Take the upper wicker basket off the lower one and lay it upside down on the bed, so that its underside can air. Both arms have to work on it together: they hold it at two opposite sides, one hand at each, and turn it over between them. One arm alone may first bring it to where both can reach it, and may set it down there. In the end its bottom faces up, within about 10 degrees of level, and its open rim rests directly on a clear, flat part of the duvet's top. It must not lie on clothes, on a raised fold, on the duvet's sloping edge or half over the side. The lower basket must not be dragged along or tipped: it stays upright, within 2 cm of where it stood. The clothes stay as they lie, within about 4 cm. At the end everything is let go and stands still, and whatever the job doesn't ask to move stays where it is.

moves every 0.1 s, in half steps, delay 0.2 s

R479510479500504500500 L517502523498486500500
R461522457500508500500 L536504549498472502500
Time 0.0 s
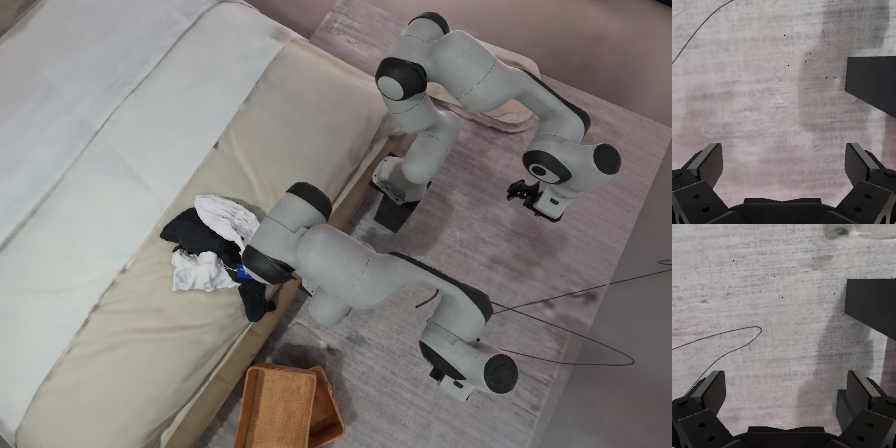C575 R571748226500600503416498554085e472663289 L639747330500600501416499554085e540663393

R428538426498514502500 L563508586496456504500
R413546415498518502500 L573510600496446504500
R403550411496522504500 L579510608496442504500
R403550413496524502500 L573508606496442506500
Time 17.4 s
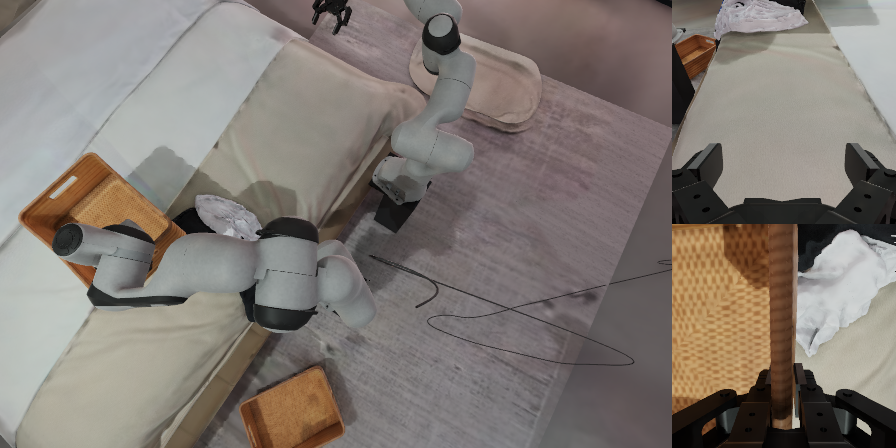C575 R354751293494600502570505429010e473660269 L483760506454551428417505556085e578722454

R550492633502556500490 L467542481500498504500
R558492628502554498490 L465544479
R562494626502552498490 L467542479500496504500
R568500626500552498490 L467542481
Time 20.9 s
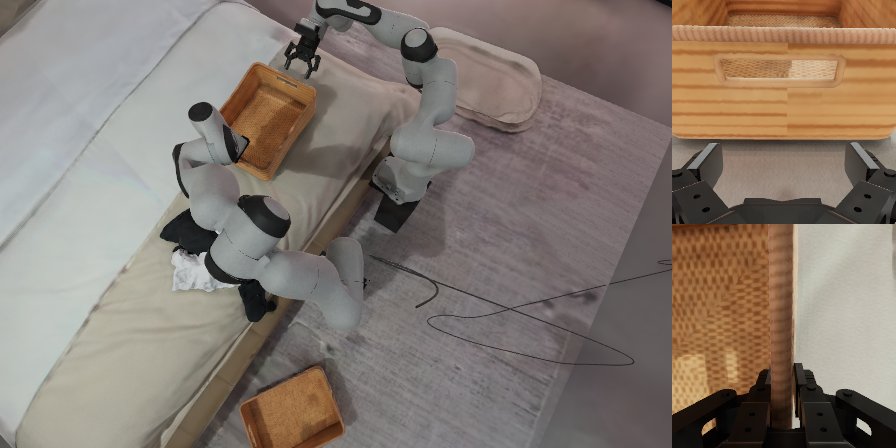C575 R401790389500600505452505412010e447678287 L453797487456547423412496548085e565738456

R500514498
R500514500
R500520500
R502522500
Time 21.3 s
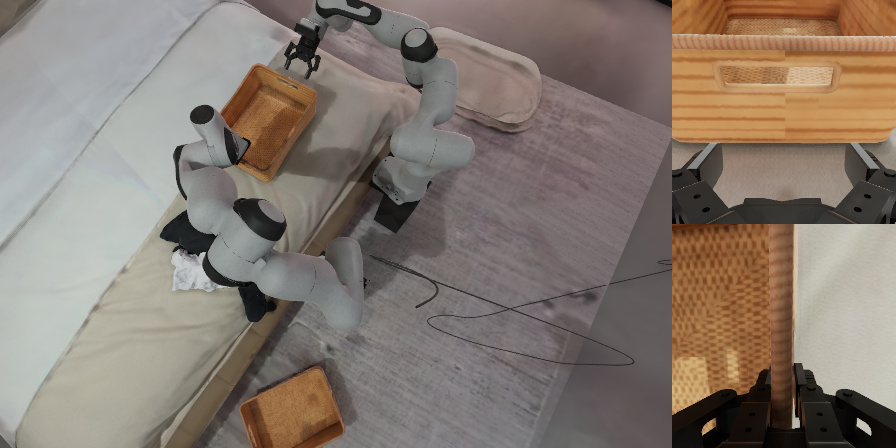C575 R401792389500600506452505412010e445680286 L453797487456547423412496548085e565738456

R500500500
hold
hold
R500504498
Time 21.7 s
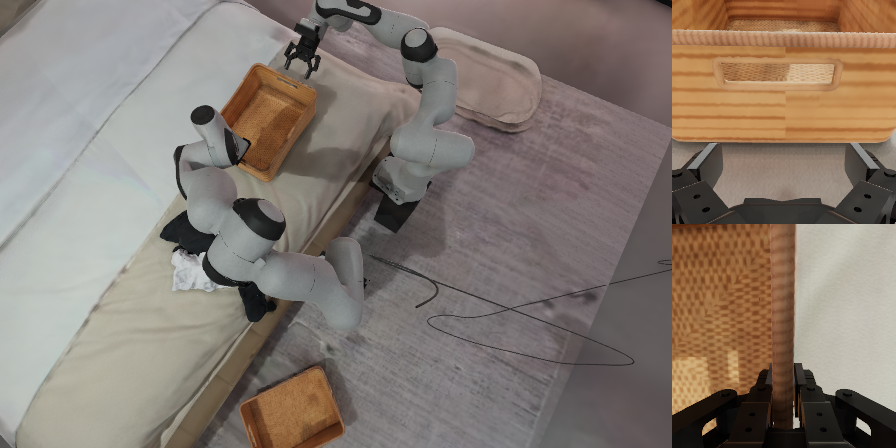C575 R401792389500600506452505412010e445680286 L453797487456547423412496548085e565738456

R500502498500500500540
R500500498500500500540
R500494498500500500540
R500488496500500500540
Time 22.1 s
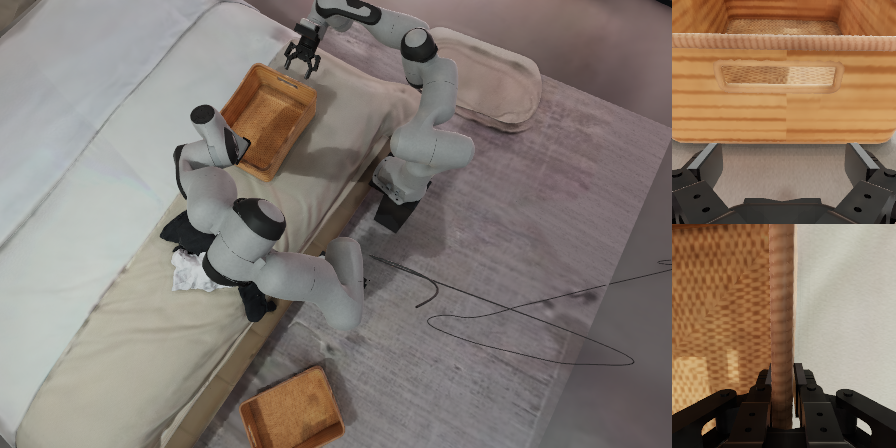C575 R401792389500600506452506412021e446680286 L453797487456547423412496548085e565738456

R502464494498500500540
R502446492498502500540
R495426482500492492536e517478471
R491422472504482484527e515480464
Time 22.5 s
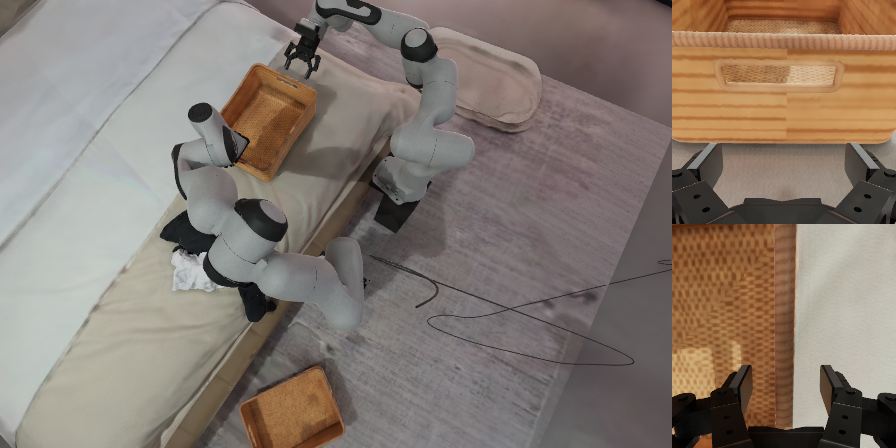C575 R401785389500600507452506412058e447678284 L453797487456547423412496548085e565738456

R481452457509462466518
R481482453513446454508
R485518460514440446500
R487530470514438448500
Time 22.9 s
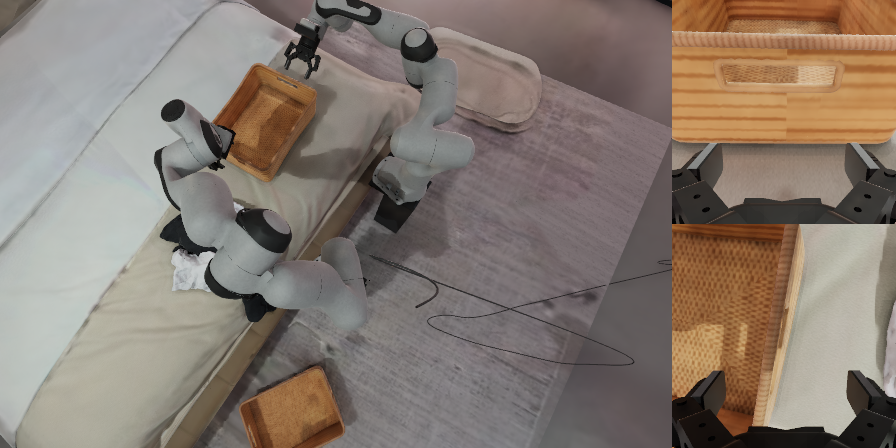C575 R398774382518597515481518404085e447677276 L453797487456547423412496548085e565738456

R496536484514440448500
R498538490514440450500
R500542494514438450500
R502546496514438450500
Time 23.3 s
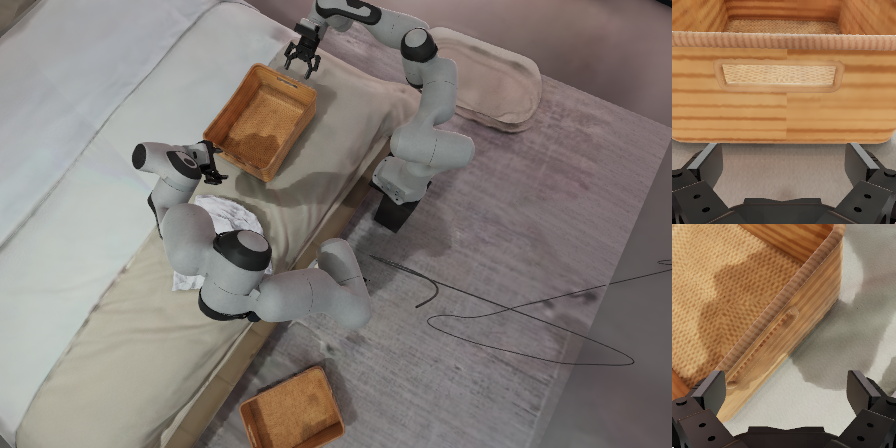C575 R395780377542582540536525410085e439684266 L453797487456547423412496548085e565738456

R506550502514438450500
R506554506514438450500
R508554508511454464500
R510550510507468476500
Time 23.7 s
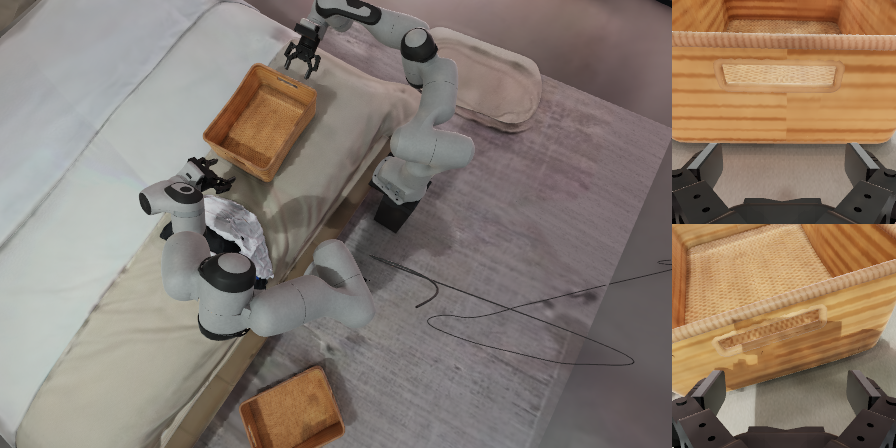C575 R394790377543559568580510440085e433694256 L453797487456547423412496548085e565738456

R506524510502486488500
R504508504
hold
hold
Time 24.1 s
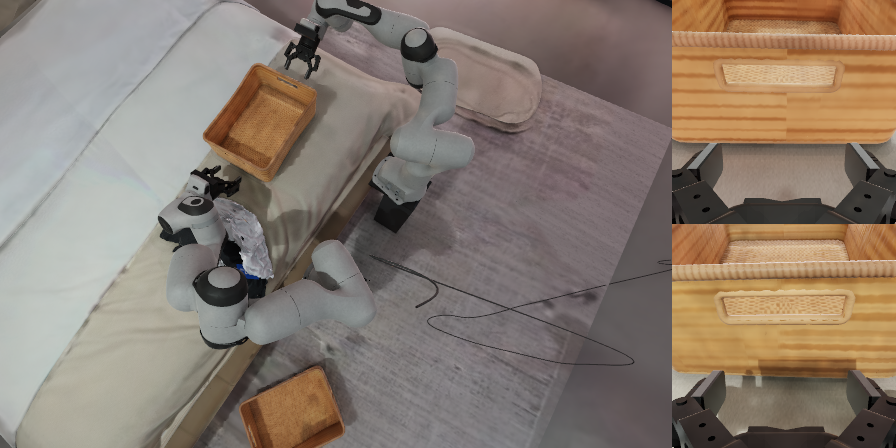C575 R395796379539552576588503453085e430701252 L453797487456547423412496548085e565738456

R506504498
R506504500
R502502500
hold
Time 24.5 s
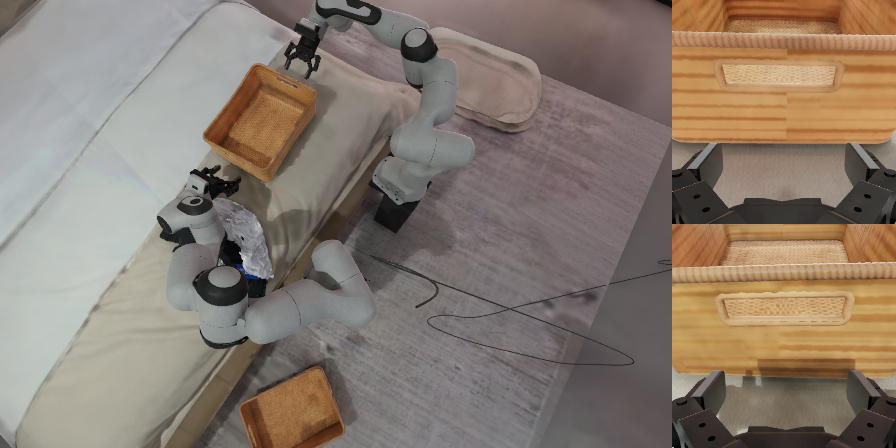C575 R396796379539552575588503452085e430701252 L453797487456547423412496548085e565738456

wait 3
R506504508 L491512482500498500500
R515508524 L481522463498496498500
R519512535498498500500 L474532449
R519512539 L477528457500498496500
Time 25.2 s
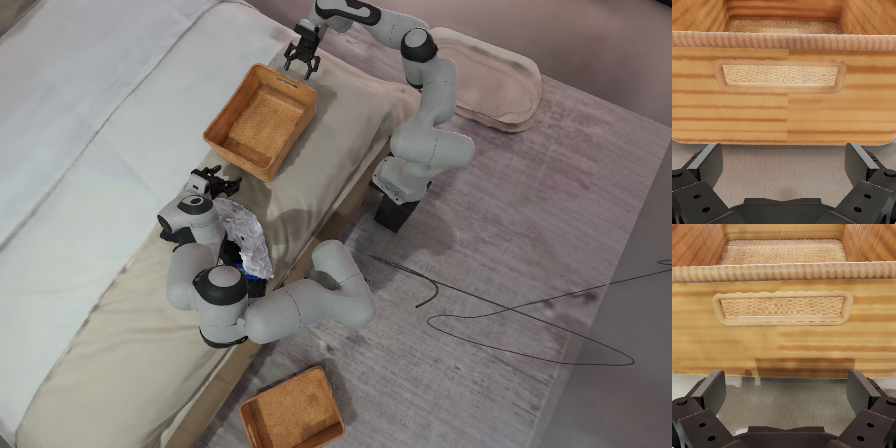C575 R397797380540553575587502452085e430701253 L451799484457546422412497547085e565739456

R513508528 L487516470
R513502526 L489504474
R513502530 L487500474
R515500532 L489500476
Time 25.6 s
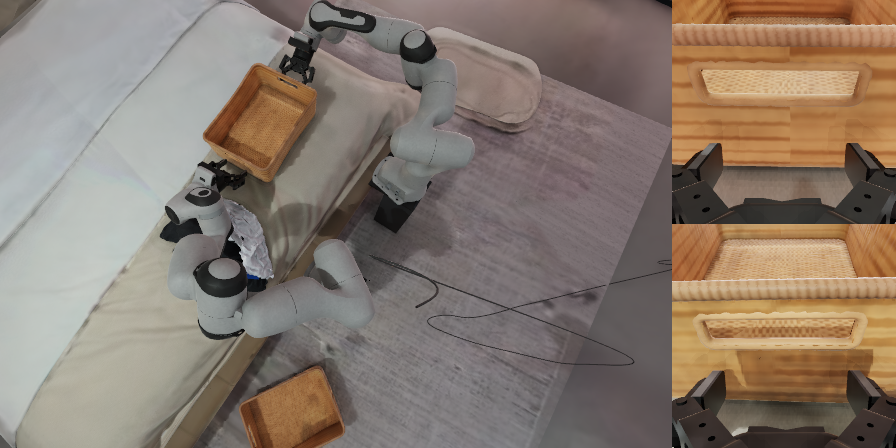C575 R400799386539554575588502452085e429702257 L447803476459547422411498546085e565740456

R513500532 L491498476
R517498533 L487496464e500482500
R521498533 L483496463e498482500
R521496531 L479494467
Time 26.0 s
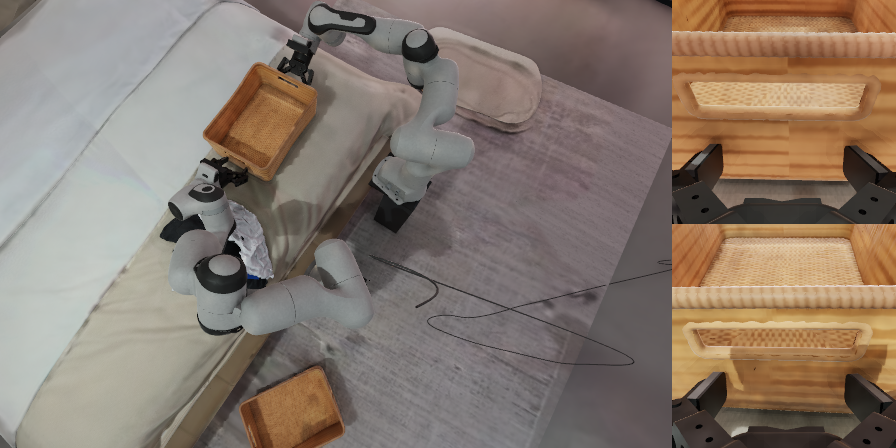C575 R401800390538555575588502453085e428702259 L446804474458548423412498547085e567739456

R515494524 L483494477
R517484533e496506512 L493496482
R523488541 L493494480
R515494530 L489492468
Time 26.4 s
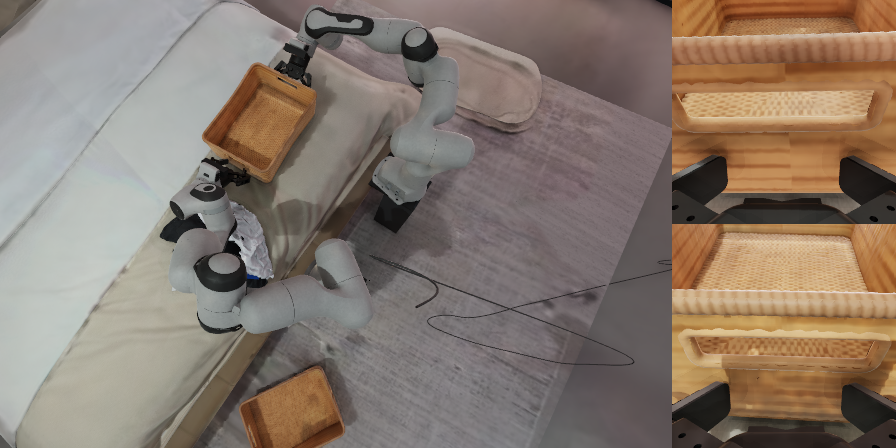C575 R403800392539554574588502453085e428703260 L444804471458548423412498547085e567737456

R513492520 L483492465494496500500
R515488520 L487492470494496500500
R517486523 L489492474494496502500
R515486522 L491492476496496502500
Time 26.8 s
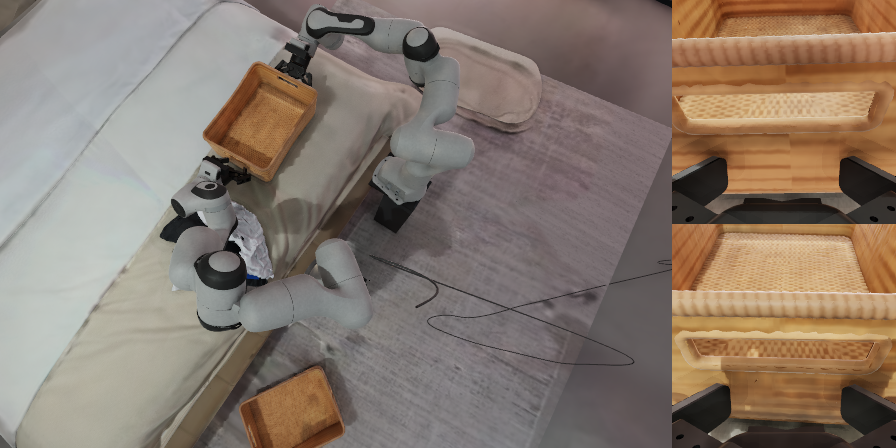C575 R402801392538555574588502453085e428703261 L444804471457548424412498548085e567737456

R515488520 L491492476496496502500
R513488518 L491492476496496500500
R513488518 L491492476496496500500
R513488520 L491492476496496500500
R513490520 L491492478496496500500
R513490520 L491492478496496500500
R513490520 L491492478496496500500
R513490520 L491494478496496500500
R513490520 L491494478496496500500
R513490520 L491492478496496500500
R515482520504500496500 L491488478492494502500
R515474520506498494500 L491484478490494502500
R513460520504498494500 L489470478492494502500
R511452518 L489460478496494502500
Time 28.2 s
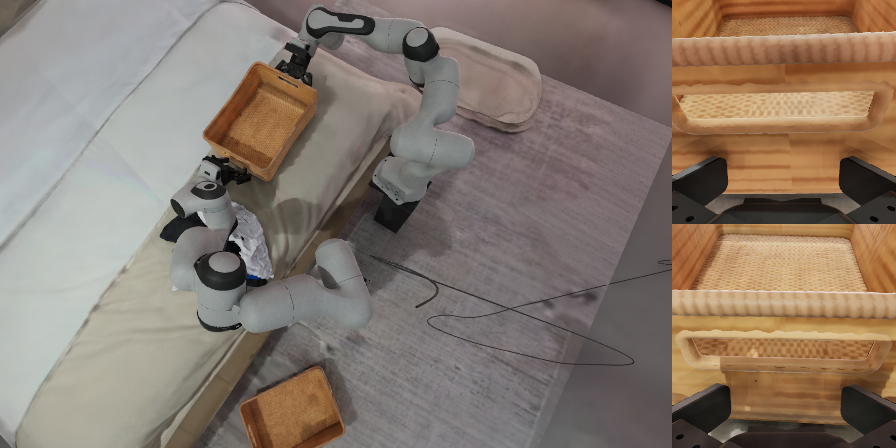C575 R403799392539554575588502453085e428702260 L444803471458546422412499547085e567737456

R513426518500500486500 L491426478488494492500
R515402518499500472500 L495404476477494483500
R515394518497498458500 L493396476467494473500
R511402518494496450500 L489406478463496465500
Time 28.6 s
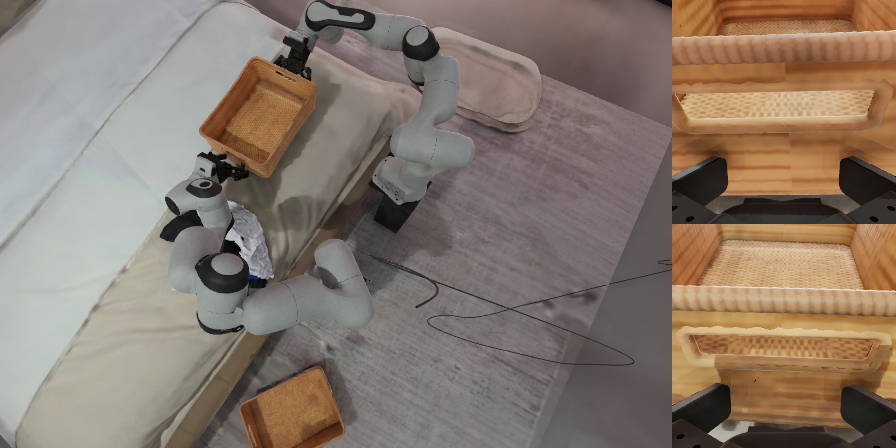C575 R403787392544551574588492454085e430698259 L445791471461543419412507546085e564734456

R513416520494494444500 L491418480457498461500e426488488
R511420522494492442500 L491422482455500459500e430496486
R511432522492490442500 L490432484455502459500
R511442520490490442500 L490438484455504459500
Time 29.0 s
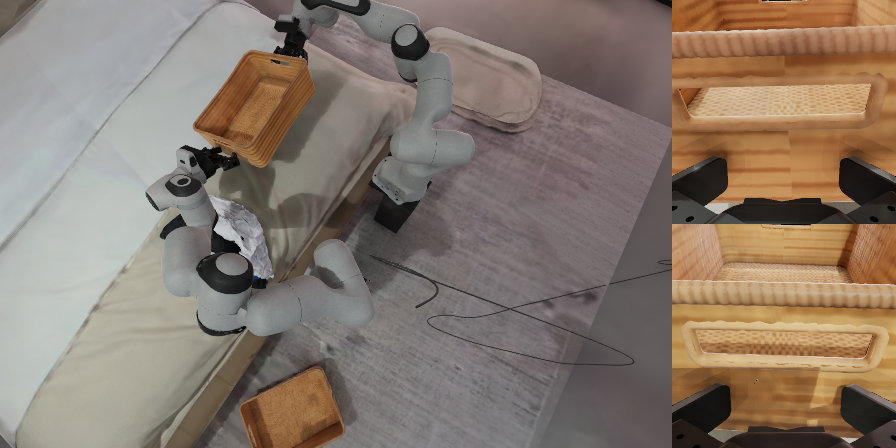C575 R404769392557536574580456460085e432695259 L445774469470528409420544540085e555732454

R511458520490488442500 L492456484457506457500
R511468520488486442500 L494464484459508457500
R511482520486482444500 L492476486461508457500
R513488518484482444500 L492482484461510457500
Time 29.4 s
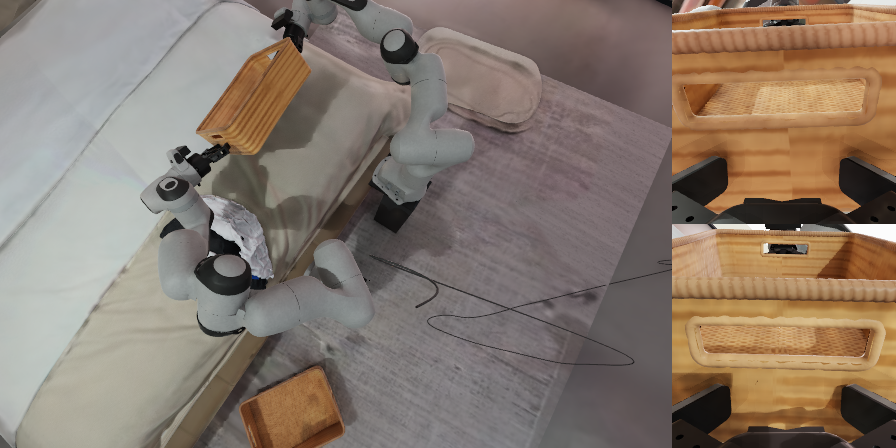C575 R404761393561518577557423473085e431697258 L445766469470510405443578526085e551734454

R512494516484482446500 L492490484463512455500e530476505
R510496514482482447500 L491488482465514453500e538460505
R510494516480480449500 L493486482470514451500
R512492514476480449500 L491486482471514453500
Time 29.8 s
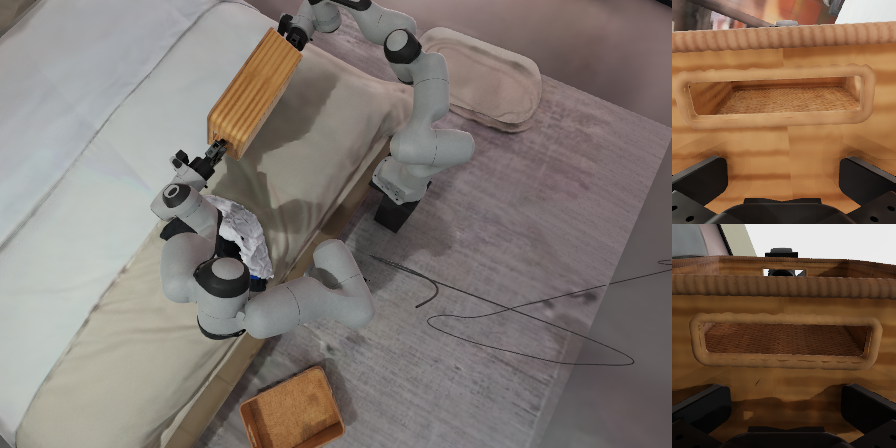C575 R404760394554505584524403491085e431697256 L445765469461496408475597506085e556732455

R514492512474480451500 L494490484470514451500
R512492512472480451500 L494492486472514451500
R512494510471480453500 L494490488476514449500
R512494508471480453500 L494488488478514449500
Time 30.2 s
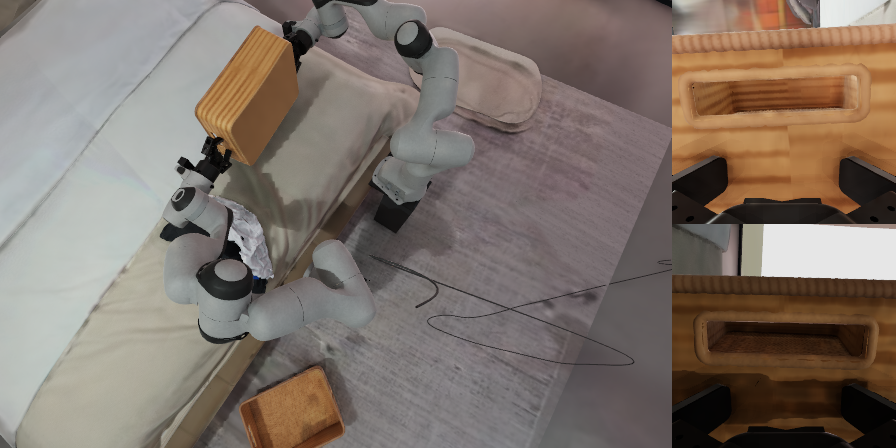C575 R404760394542504591486402511085e434693255 L445765468449495414513598487085e564722454

R512494508469482455500 L494492488480514447500
R512496508467482455500e541444527 L494494488480514447500
R512502508465484457500e543446537 L494500488482512445500
R512510508463486457500 L496508488484510444500
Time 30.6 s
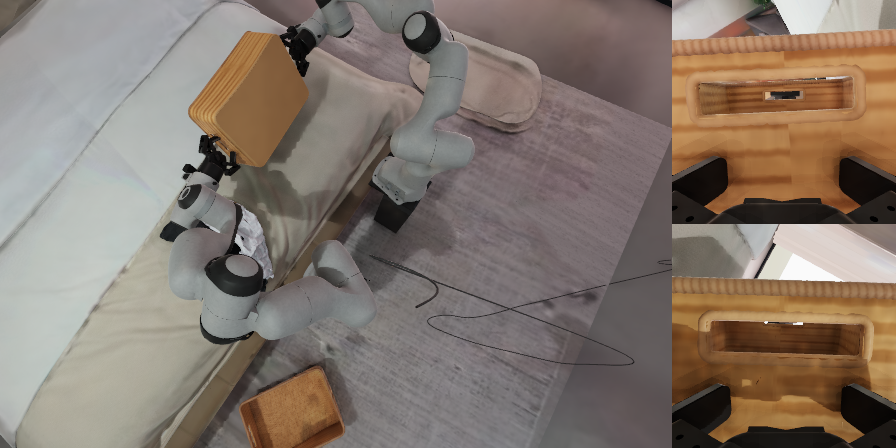C575 R404760394531513594451417528085e441684258 L445765469440506420548582470085e567710451

R512526510461488457500 L496524490484508444500
R510536510461490457500 L494532488486508444500
R512548510459492457500 L492546488488506442500
R512552510459494457500 L492550488488502442500
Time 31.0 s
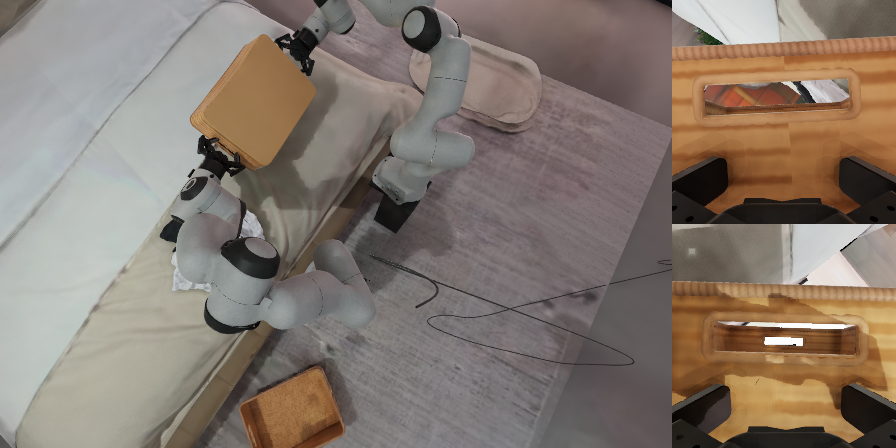C575 R404766393528532591425448541085e447677265 L446770469439523424574552457085e564701447

R512562512461496461500 L492556488488500446500
R512566514463498463500 L492562488488498450500
R514572516471500471500 L492566488491498460500
R515576518479502477500 L488568488493496470500
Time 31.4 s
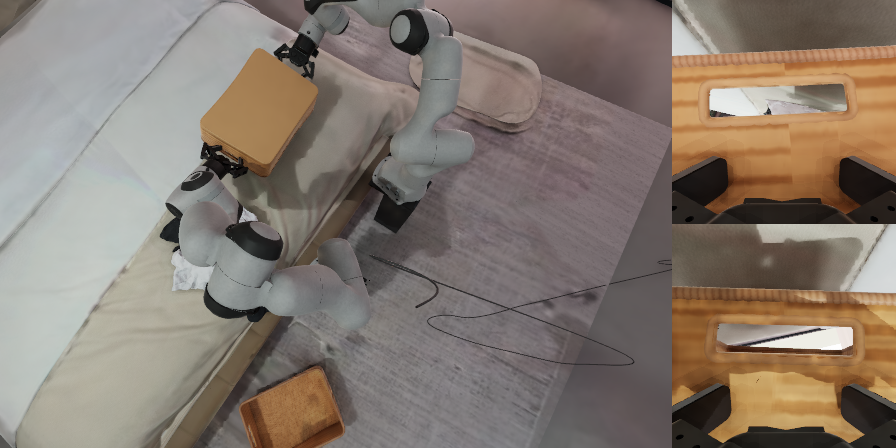C575 R404779392534549580412485546085e445678272 L447784469451541423587514452085e556701446

R515550518492502486500 L488544486496496486500
R515524520498504494500 L486518486
R515498520 L488490486
R517496518 L490486486
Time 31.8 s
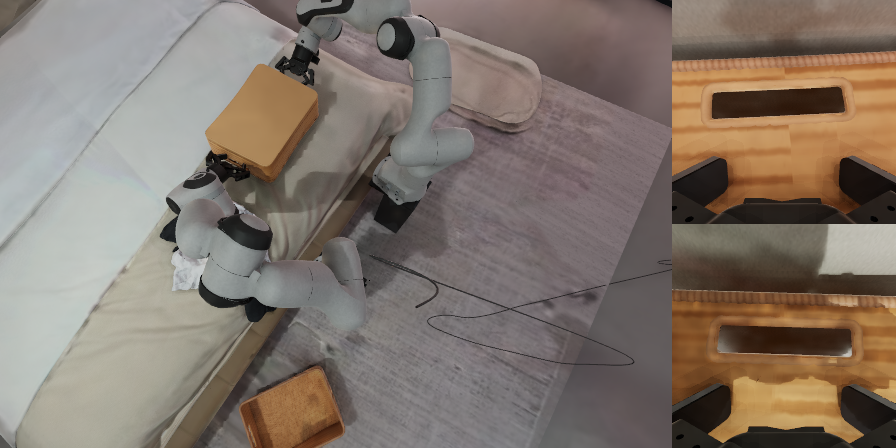C575 R403791392539553575412499547085e440683277 L447796469458546422588501453085e550706447

R516496516 L489488482
R516494516 L487488482
R517494518 L488488484
R517494518 L488488484
R517494518 L488488484
R517494518 L488488484
R517500518 L488494484
R517506518 L488500484
R517508518 L488502484
R515510518 L488504484
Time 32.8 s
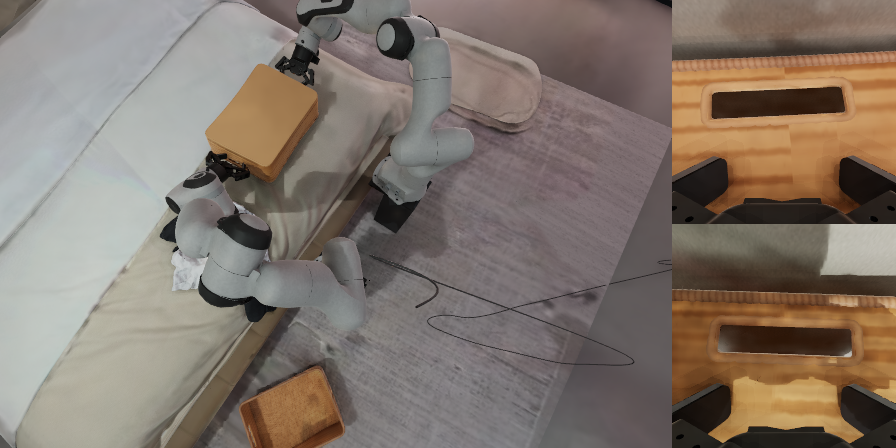C575 R404791392539553575412499547085e440684277 L447796469458546422588501453085e550707448

R515508518 L486502484
R517506519 L488504486
R517508519 L488508486
R500500500500500500500 L500500500500500500500
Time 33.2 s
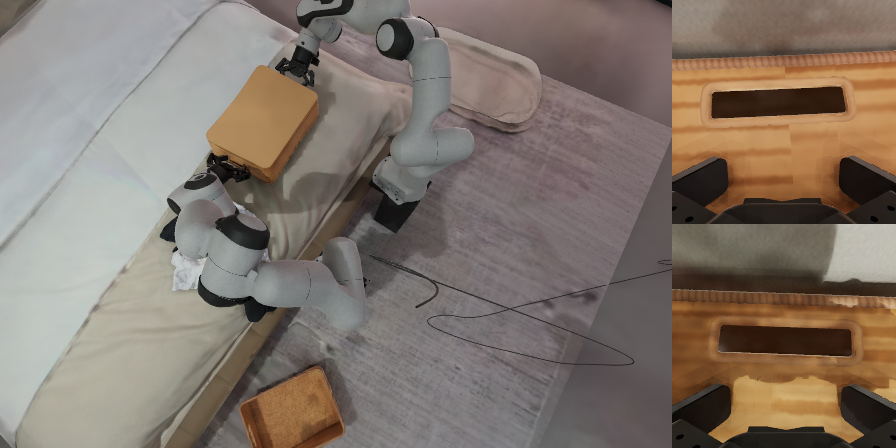C575 R403794391539553575412499547085e439685277 L447798469458545422588501453085e550708448

R500500500
R500496500 L500498502
R504498504
R498498490 L506498514
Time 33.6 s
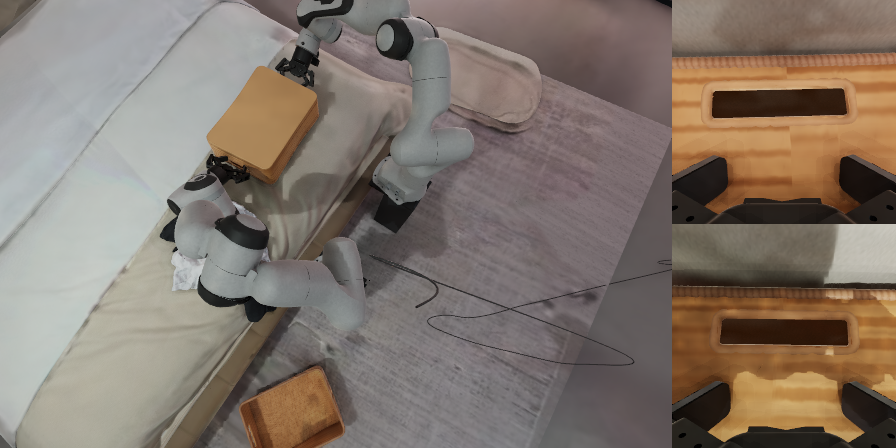C575 R403795391539554575411499546085e439685277 L447798469457545422588501453085e550708448

R489496478 L515498526
R479486457 L525490545
R472478445 L530480557
R472450445 L528450557
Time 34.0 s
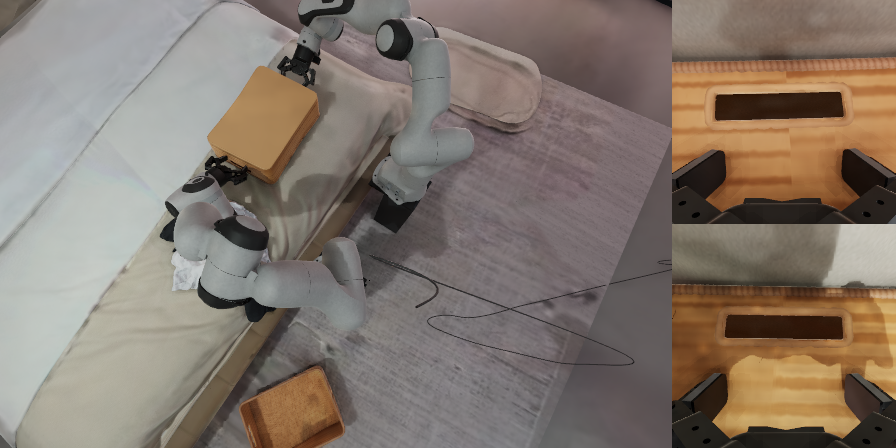C575 R400794387539553575411499546085e440684275 L450798473457545422588501453085e550709449

R476430451 L526428551
R485418464 L519416535
R491420474 L515416526
R500458488 L504454512
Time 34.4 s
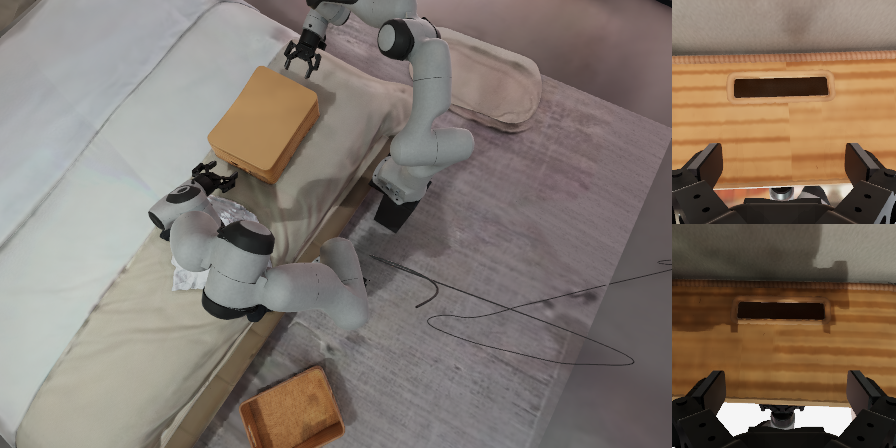C575 R394780377539554575412499547085e445678271 L455785483458545422588501453085e552710449

R502490496 L500484504
R504510502 L498504500
R500506502
L498494504
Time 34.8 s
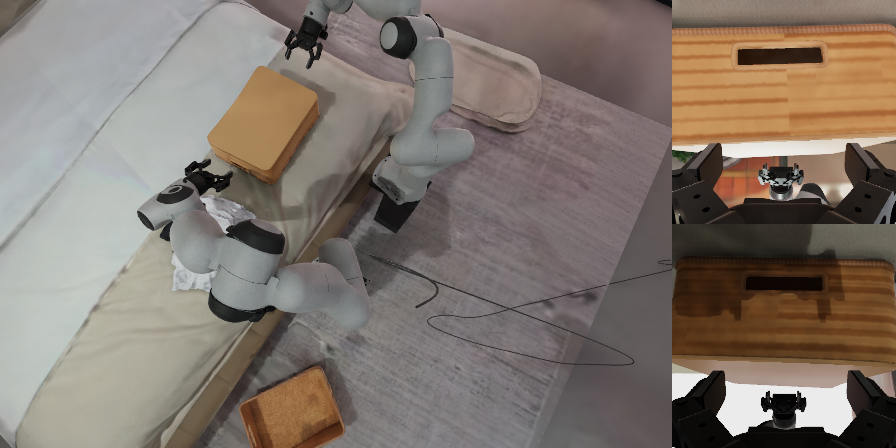C575 R394775375540554575412500547085e450674271 L456780484458545421588501453085e553707449

L498494502
hold
hold
hold
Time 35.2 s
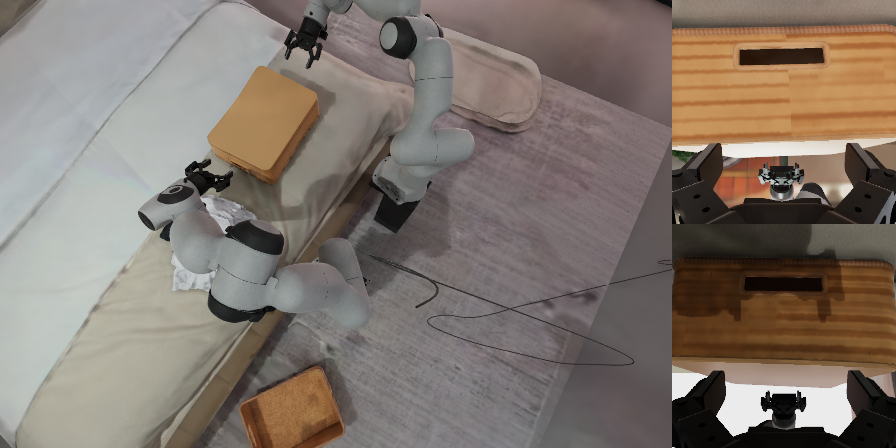C575 R394775375539553575412499547085e449674271 L456780485458545422588501453085e553707449

hold
hold
hold
hold
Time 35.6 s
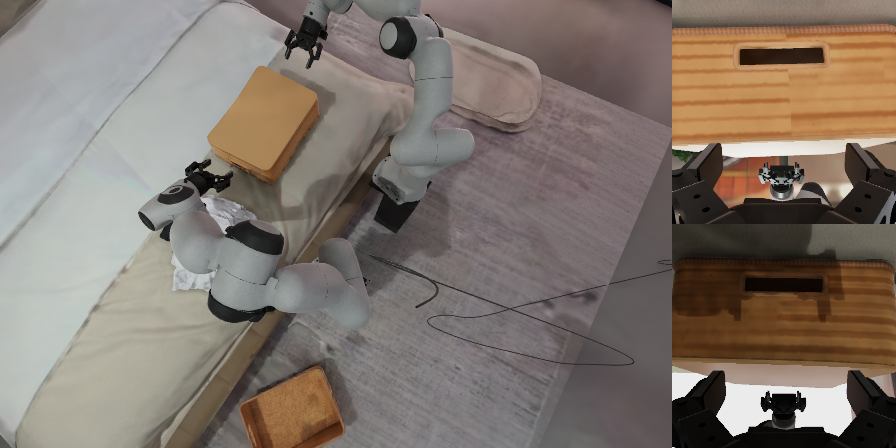C575 R394775375539553575412499547085e449674270 L456779485458545422588501453085e553707449

hold
hold
hold
hold
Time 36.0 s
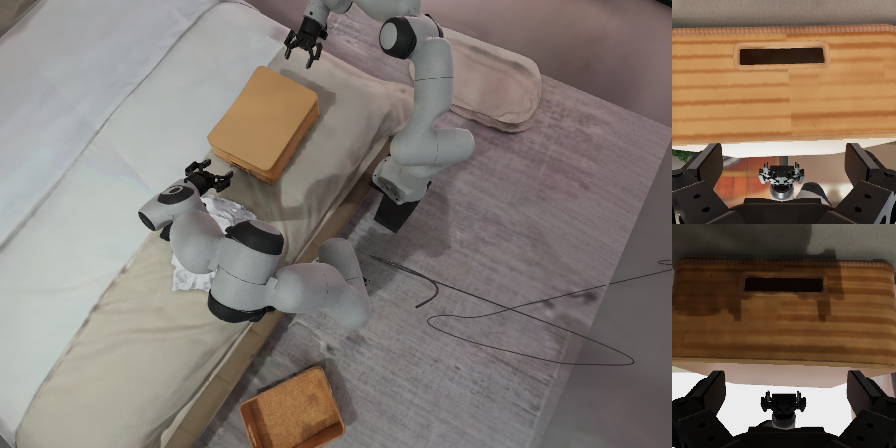C575 R394775375539553575412499547085e449674270 L456779485458545422588501453085e553707449

hold
hold
hold
hold
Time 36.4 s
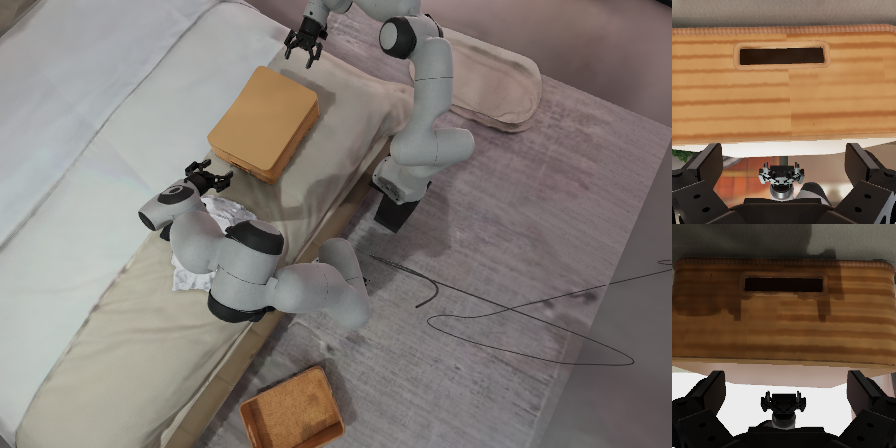C575 R394775375539553575412499547085e449674270 L456779485458545422588501453085e552707449

hold
hold
hold
hold
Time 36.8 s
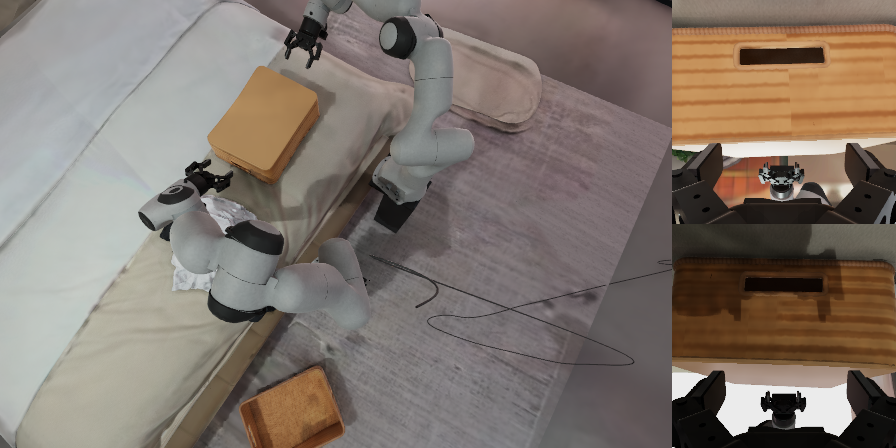C575 R394775375539553575412499547085e449674270 L456779485458545422588501453085e552707449

done
